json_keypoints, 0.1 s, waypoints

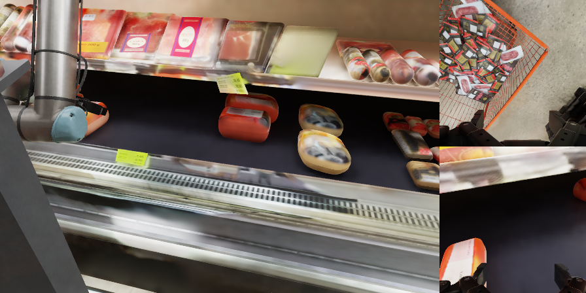R -36 -708 120, -45 -64 -62, -79 61 -5, 88. L 379 312 796, 47 1 -88, 0 100 2, 87. Camera -295 124 508, -12 -82 -55, -99 14 0
{"right": {"points": [18.3, -630.3, 194.1, 6.9, -740.1, 122.7, -78.6, -674.9, 117.2]}, "left": {"points": [322.5, 309.8, 901.5, 379.1, 365.1, 796.6, 379.2, 258.0, 794.9]}}

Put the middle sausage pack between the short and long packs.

{"right": {"points": [101.3, -656.7, 174.4, 111.1, -760.3, 94.0, 14.1, -713.6, 94.1]}, "left": {"points": [322.5, 309.8, 901.5, 379.1, 365.1, 796.7, 379.2, 258.0, 794.9]}}
